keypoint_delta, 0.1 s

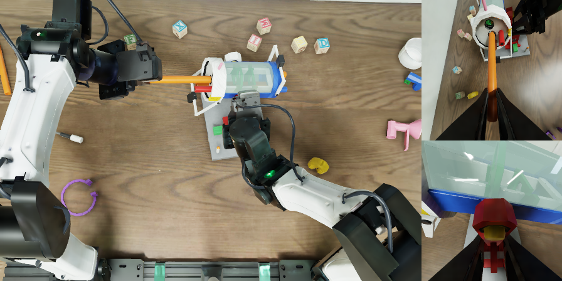R 93 755 327, -12 49 86, 99 -2 15, 27. L -114 649 348, 56 79 25, 8 25 -97, 15. Camera 856, 3 95 32, 100 -4 0

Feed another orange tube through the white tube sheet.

R500500500527499504474500496 L506502501499496514501504485
